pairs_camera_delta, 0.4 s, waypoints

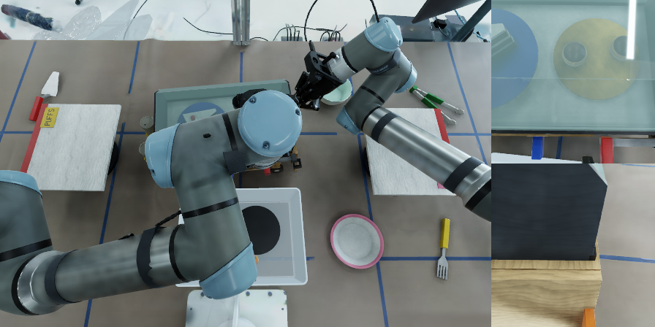R 146 -184 835, -55 36 76, -11 -93 35, 10. L 25 -11 623, -2 13 99, 99 -10 4, 1. Camera 811, 0 -35 -94

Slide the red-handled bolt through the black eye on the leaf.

R: position x=+26 y=-14 z=-26 rotation rx=+0.7 ry=+4.4 rz=-1.6 grip=-10 | L: position x=+1 y=+11 z=+27 rotation rx=+0.0 ry=+0.0 rz=+0.1 grip=-1
